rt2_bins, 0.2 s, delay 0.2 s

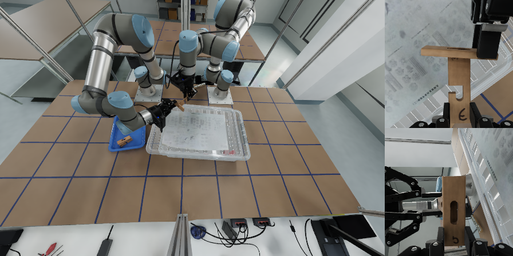R 404 -63 305, -68 71 -18, 13 -13 -98, 28. L 362 16 318, 0 0 -100, -66 -75 0, 28. Camera 870 7 819, -49 7 -87, 2 100 6

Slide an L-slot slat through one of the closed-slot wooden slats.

0 127 128 129 130 131 130 254 128 128 128 128 128 128 255
